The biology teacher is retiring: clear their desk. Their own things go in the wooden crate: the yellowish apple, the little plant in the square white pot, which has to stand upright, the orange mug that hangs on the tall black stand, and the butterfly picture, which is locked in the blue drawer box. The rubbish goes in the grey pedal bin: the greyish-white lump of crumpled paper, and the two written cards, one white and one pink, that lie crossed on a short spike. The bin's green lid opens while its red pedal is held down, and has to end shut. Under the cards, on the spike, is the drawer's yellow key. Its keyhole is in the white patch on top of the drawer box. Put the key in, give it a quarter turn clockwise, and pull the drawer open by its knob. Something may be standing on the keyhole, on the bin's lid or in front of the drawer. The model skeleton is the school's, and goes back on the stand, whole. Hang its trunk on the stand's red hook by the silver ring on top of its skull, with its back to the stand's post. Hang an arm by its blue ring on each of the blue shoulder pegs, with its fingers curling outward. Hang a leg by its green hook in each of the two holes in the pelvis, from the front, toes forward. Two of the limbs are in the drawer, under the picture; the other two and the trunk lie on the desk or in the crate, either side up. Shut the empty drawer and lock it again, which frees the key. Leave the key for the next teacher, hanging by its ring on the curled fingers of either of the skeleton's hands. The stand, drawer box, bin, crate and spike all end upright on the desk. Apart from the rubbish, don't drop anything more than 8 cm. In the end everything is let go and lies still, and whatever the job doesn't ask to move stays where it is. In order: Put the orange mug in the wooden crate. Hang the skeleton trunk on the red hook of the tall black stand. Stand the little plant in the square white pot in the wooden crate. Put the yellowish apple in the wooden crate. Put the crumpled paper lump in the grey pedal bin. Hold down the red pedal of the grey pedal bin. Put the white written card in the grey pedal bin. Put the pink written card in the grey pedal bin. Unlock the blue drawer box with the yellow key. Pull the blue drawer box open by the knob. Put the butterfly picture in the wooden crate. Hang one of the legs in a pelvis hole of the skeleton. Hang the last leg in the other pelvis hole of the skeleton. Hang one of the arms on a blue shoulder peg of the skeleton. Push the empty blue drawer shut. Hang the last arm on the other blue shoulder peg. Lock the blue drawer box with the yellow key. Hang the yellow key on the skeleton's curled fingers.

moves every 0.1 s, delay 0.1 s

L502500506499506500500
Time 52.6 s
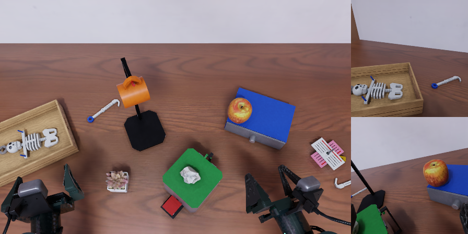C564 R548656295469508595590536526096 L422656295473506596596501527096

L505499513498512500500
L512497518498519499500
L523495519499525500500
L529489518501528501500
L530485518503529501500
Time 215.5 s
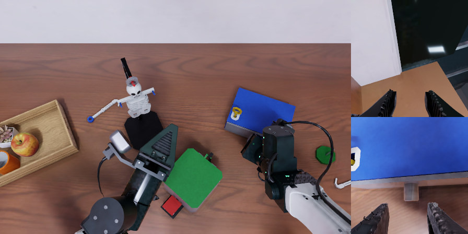C564 R555688324502574567585534460037 L499623308547472584503406467022

R500511503499500500500
R501522505497500500500
R501530507496500500500
R501532507496500500500
R500523507
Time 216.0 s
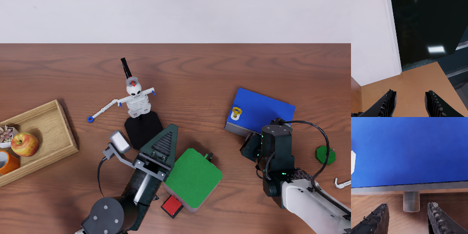C564 R555692328501573568585535461037 L499623308547472584503406467022

R499518505498500500500
R499512503
R500510501
R500509499
R500508499
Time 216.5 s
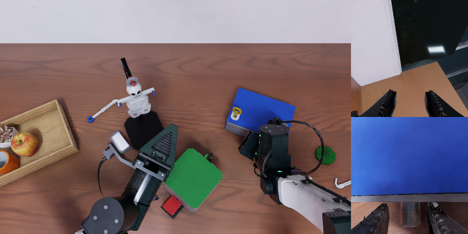C564 R555695330501572569585536461037 L499623308547472584503406467022

R500509499
R500508499
R500506499
R500503500
hold
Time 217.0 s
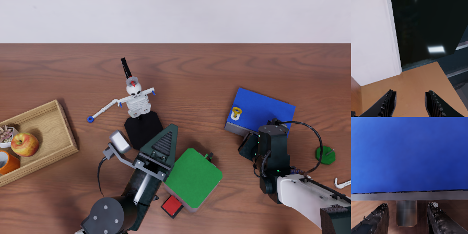C564 R555697329501574567585535460037 L499623308547472584503406467022

hold
hold
hold
hold
R500499501500500500470
R500499501500500500470
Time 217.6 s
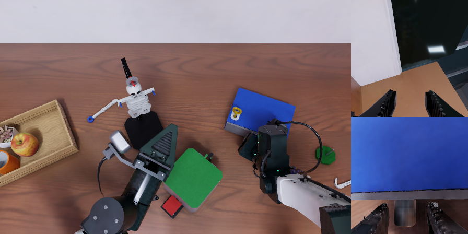C564 R555697329501574567585535460019 L499623308547472584503406467022

R500499501500500500488
R501500500500501499490
R501499501500501499490
R501499501500501499490
R495496497501500500490
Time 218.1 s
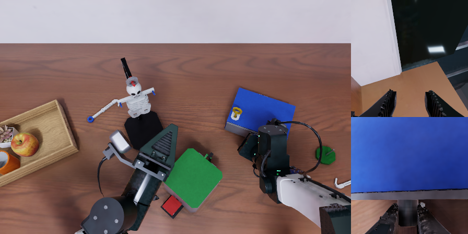C564 R554697329501574567585535460017 L499623308547472584503406467022

R489492492502499500490
R488492485
R486492479
R485494473502498500490
R484495469501497499490
R483495466502497499490
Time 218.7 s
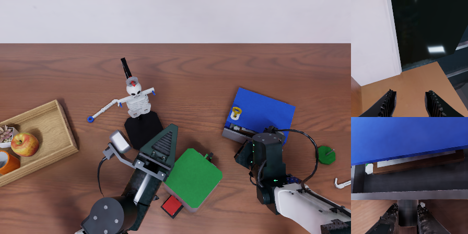C564 R551697321501574567585535460017 L499623308547472584503406467022

R483496466502497500490
R484496468502498499490
R485496470
R488497475
R490498478502499499490
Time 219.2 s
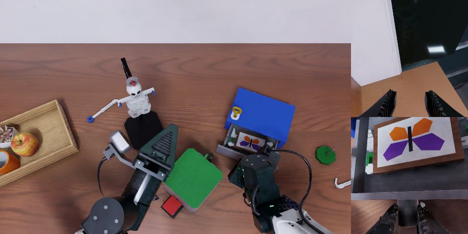C564 R545697308501575567585535460017 L499623308547472584503406467022

R493498484
R496498487
R500500492501500499490
R502502496
R502502497
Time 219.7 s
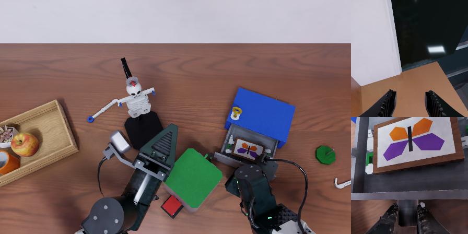C564 R544697305501574567585535460017 L499623308547472584503406467022

R502502497
R502501497
R502502497
R502501497
R502501497
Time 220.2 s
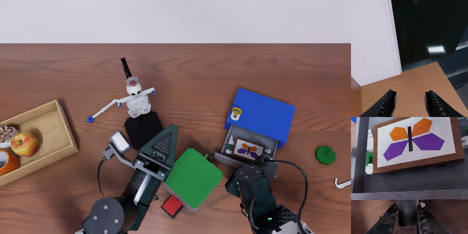C564 R544697305501574567585535460017 L499623308547472584503406467022

R502500498
R502500498
R502500498
R502500499
hold
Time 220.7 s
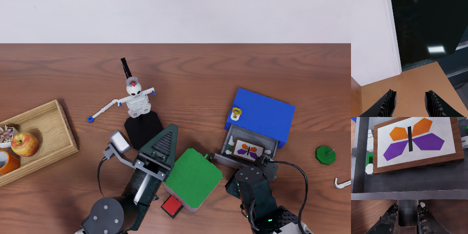C564 R544697304501574567585535461017 L499623308547472584503406467022

hold
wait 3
R501500500499500499522
R501500500499500499522
R499500501499500500514
R495499502
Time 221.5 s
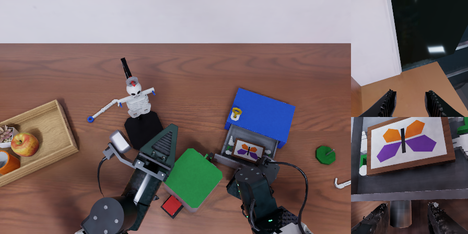C564 R545697304504574567585532459038 L499623308547472584503406467022

R495499502500498503500
R495499501500498503500
R491484507503498504500 L510495501500502506505
R488468513507498506500 L519490503499504512505
R497457511508500505500 L527498504496505523510
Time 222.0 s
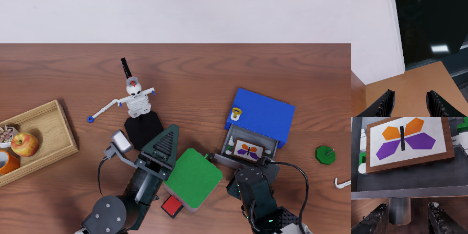C564 R545694304502574567585534460038 L502627310550484585514405474028

R506453507507502503500 L532504503494507530508
R521455493502503499500 L536520503492509538513
R531454486500503496500 L538527504491510541509
R541452481499502493500 L539527505492512542513
R547452477498501491500 L538528505492514542509
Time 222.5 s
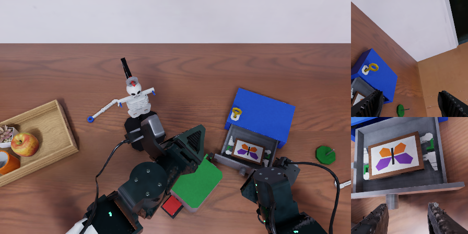C564 R559680295512578562583526451038 L513642311553534578564424490049

R551456474495499489500 L536524505493516540513
R551458473492498488500 L537523505492517539509
R546460475492495488500 L537525505491519539513
R543462477492493489500 L537527505490521538509
R532469483494490490500 L536529506491521536514
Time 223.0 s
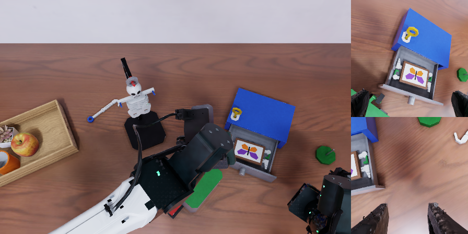C564 R582666280529583548580507440038 L524656312534576555594469484071

R522475488495488492500 L537531507491521535510
R508485496497488495500 L541537508493518528515
R501489502499490497500 L545542510494515522510
R497492505501493499500 L546550512497509513512
R499493505501496500500 L548555515500504506508
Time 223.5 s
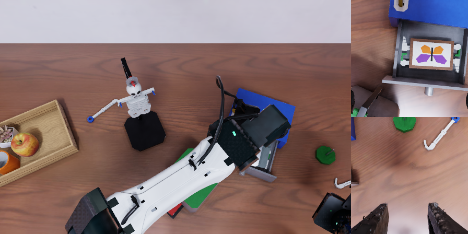C564 R586663276530584546585499447038 L540671314517591539595497468091

R499493505502497500500 L536555513501501504506
R499493505 L527553512501500503500
R500494504 L510547514501498502500
R500496502 L498542518500497503500
R500498501 L493532514500498503500
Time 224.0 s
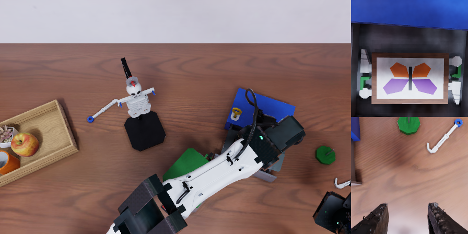C564 R586661277529583548586500449038 L551690318516591538594499465096

L493529511499498503500
L496516506501499502500
L500507500501501502500
L499506498
L497506499
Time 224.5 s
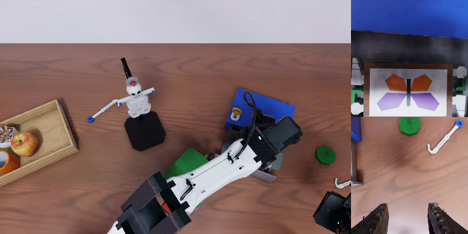C564 R586661278529583548586500449038 L551693320516591539594498466096

L496506501
L496506500
L496506500
L496506500
L497505501
L498504501
L499504500
L499504500
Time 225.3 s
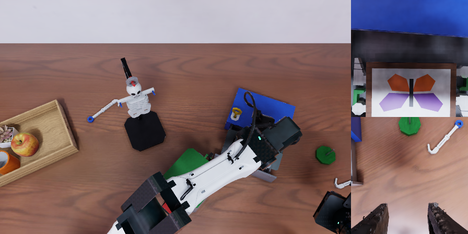C564 R586661278529583548586500449038 L551693320515590540594500465096

L499504500
L499504499
L500504499
L499504499
L500503500
L500503499
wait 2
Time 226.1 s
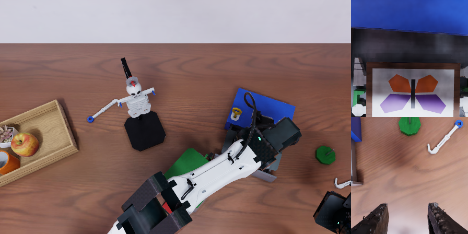C564 R586661278529583548586500449038 L550694320514591540594500466096

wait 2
L502500499
L503501497
L504501497
L503501498
L502499499
L502498500
L502498501
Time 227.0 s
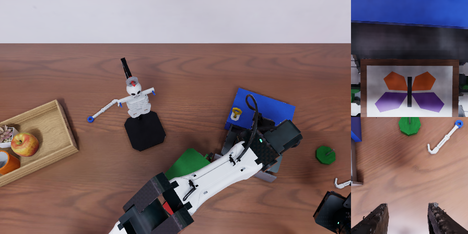C564 R586661278529583548586500449038 L551695319514591539594501465096

L502498501
L502497501
L502497501
L502496501
L502496501
L502496501
L501497501
hold
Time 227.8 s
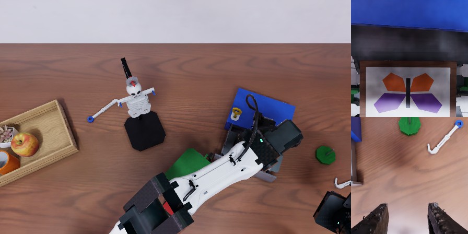C564 R586661278529583548586500449038 L551695319515591540594500465096

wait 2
L499500502
L498500503
L497500504
L497500504
L497500503
L498500502
L498500502
L498500502
L498500502
L498500501
L498500501
L498500501
L498501501
L498501501
L498501501
hold
L500498501
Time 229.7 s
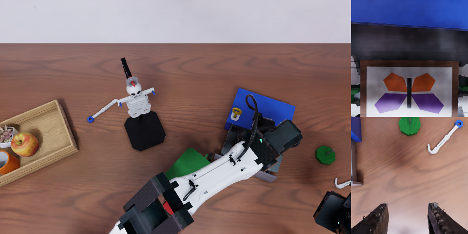C564 R586661278529583548586500449038 L551695320514591539594501465096

L500498500
L501498500
L501498500
L501497500
L501497500
L501501500
L501504501
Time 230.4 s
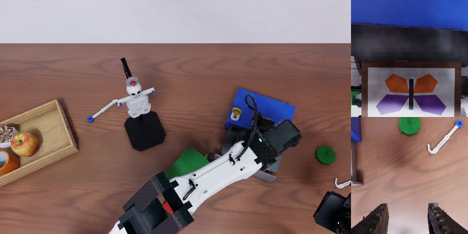C564 R586661278529583548586500449038 L551695320514591539594501465096

L501506502
L500508502
L500508502
L500509501
L501509500
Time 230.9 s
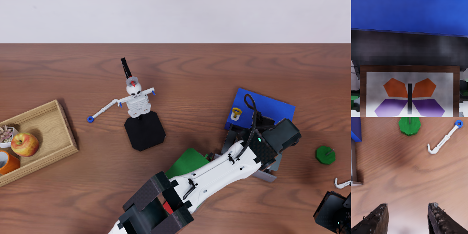C564 R586661278529583548586500449038 L551696321515590540594500465096

L500509500
L500509500
L500509500
L500509500
L500509500
L500508500
L501505500
hold
L502498501
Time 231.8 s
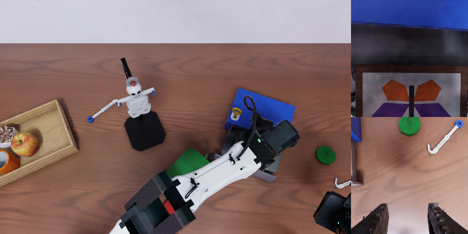C564 R586661278529583548586500449038 L551699320514591539594501465096

L502497501
L502497501
L501498501
hold
hold
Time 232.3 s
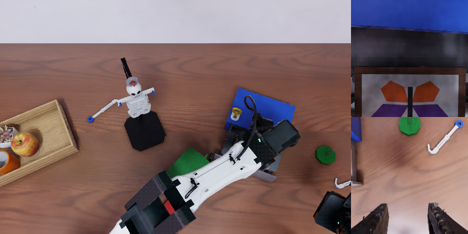C564 R586661278529583548586500449038 L551698321514591539594500465096

hold
L500500500500499500483
L500500500500499500483
L500500500500499500490
L499500499500499500490
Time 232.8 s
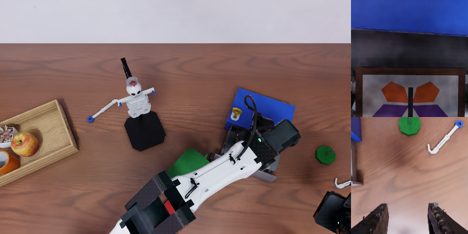C564 R586661278529583548586500449038 L552698321515591540594500465089

L499500499500499500490
L500489500
L501478501500500499490
L502467501
L502463501501500499490
L500463500
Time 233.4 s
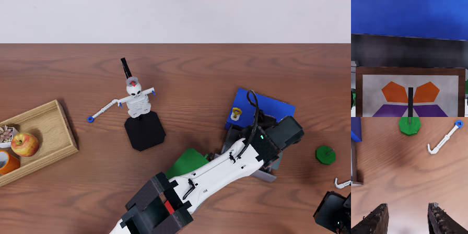C564 R586661278529583548586500449038 L551691320513591538594501465089

L502466501
L499482500
L499491500
L499497500
L498498500
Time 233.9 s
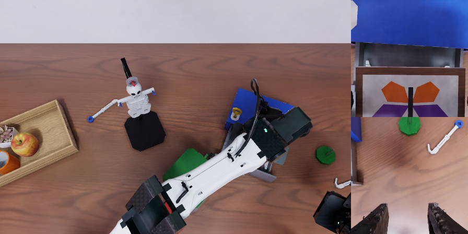C564 R586661278529583548586500449038 L552683321515591540594500465089

L499498500
hold
hold
hold
hold
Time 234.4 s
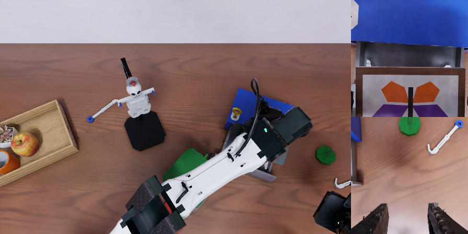C564 R586661278529583548586500449038 L552683320515591540594500465089

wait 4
L490487494500502500490
L480475488
L467458480500505499490
L464436478503508496490
L459424473503510495490
L456425470503511495490
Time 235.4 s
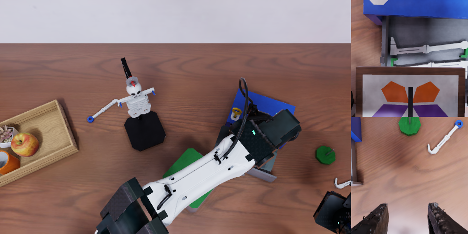C564 R586661278529583548586500449038 L537668312515591539592502461089

L454432468501512497490
L451438466500512498490
L448446468500512499490
L444452469499512500490
L439461473499512500490
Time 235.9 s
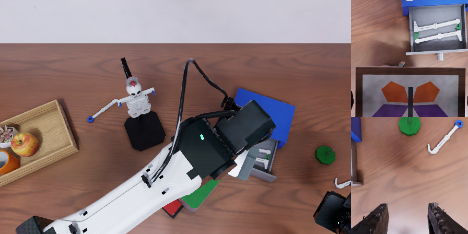C564 R586661278529583548586500449038 L517645303519591537588501452089

L436469476500512499490
L431481479500513500490
L428490479499514500490
L427495481499516500490
L429497482500518500490
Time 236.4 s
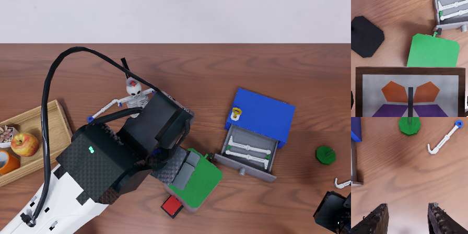C564 R586661278529583548586500449038 L482635298521591537585502447089

L432501484499519500490
L435505485498521500490
L439513491496522499490
L444519497497524498490
L451525508499525496490
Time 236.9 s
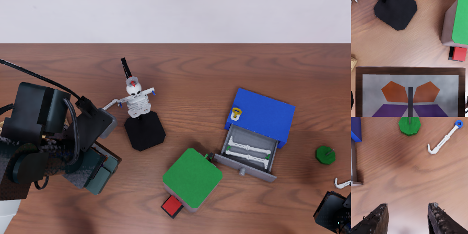C564 R586661278529583548586500449038 L451637297522593531581501441089

L456530518501525496490
L461538529502525496490
L464540537504524496490
L466542540504523496490
L465542542504521497490
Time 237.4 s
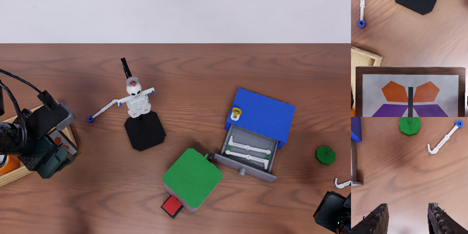C564 R586661278529583548586500449038 L429652310528593523568497427089

L464539545506520497490
L463537547507518497490
L464538545507517497490
L465539545506517497490
L473538537505515497490
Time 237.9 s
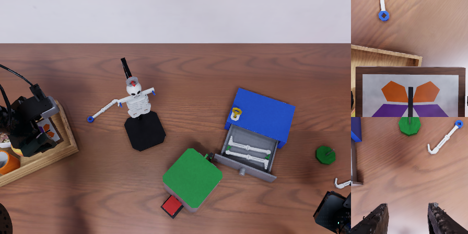C564 R586661278529583548586500449038 L410671328533593518555496417089

L480537530505513497490
L490528521505510497490
L495519517506508497490
L501508511506506497490
L503501508506504497490
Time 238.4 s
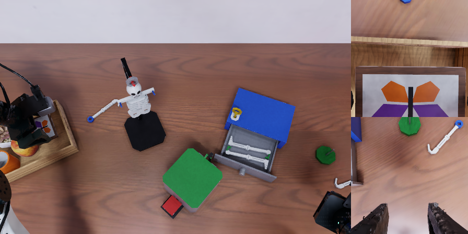C564 R586661278529583548586500449038 L403684335535593515546497411089

L505498506505503497490
L505498506504502497490
L505498505504502496490
L505498505504502496490
L505499504503501497490
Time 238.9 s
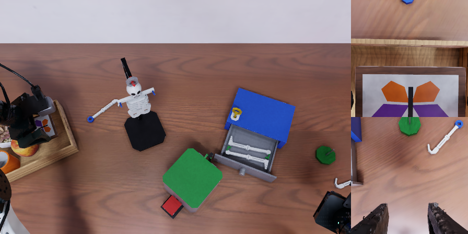C564 R586661278529583548586500449038 L403683337536592517545499410089

L504500503
L503500501
L502501499
hold
L501501499
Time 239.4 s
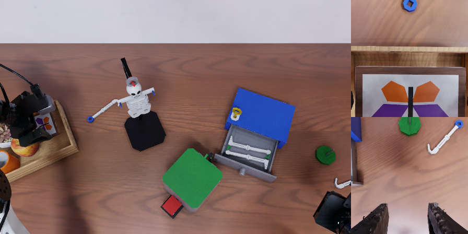C564 R586661278529583548586500449038 L404683337538591519544500410089

L501502499
L501502499
L501501499
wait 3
L504513498498500499490
L507524496497501499490
L508534496497500498490
L507538497497500498490
L507534499
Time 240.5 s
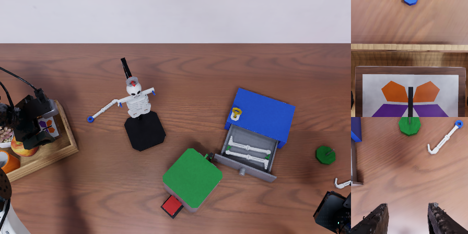C564 R586661278529583548586500449038 L404692337538591519544500410089

L507528500499500499490
L506520500
L506514500
L505508499
L505506498
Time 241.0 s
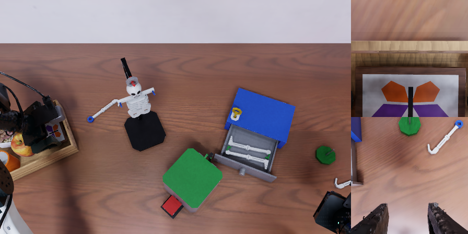C564 R586661278529583548586500449038 L404699338537591519544501410089

L505504498
L505504498
L505504498
L505504498
L504503499
L503502500
